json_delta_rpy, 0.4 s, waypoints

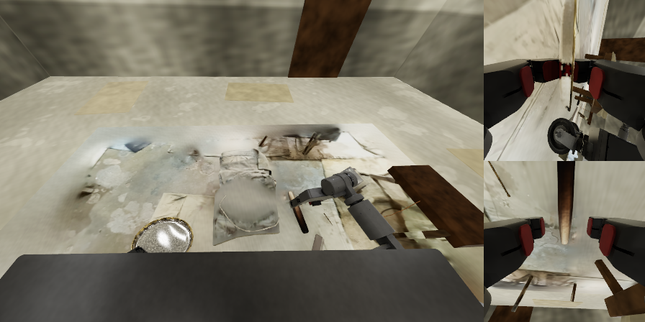R 591 -409 121, 27 3 -96, -14 99 0, 106. L 334 469 94, 73 -51 -46, 37 -28 89, 2. Base. Camera 137 -1 1030, 67 -3 -74, -2 -100 2

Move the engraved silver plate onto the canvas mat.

{"right": {"position": {"x": -0.1, "y": -0.2, "z": -10.0}, "rotation": {"roll": 0.4, "pitch": -0.5, "yaw": 0.0}}, "left": {"position": {"x": -8.6, "y": 7.3, "z": -26.2}, "rotation": {"roll": 4.0, "pitch": 5.5, "yaw": 0.7}, "grip": 0.00}}
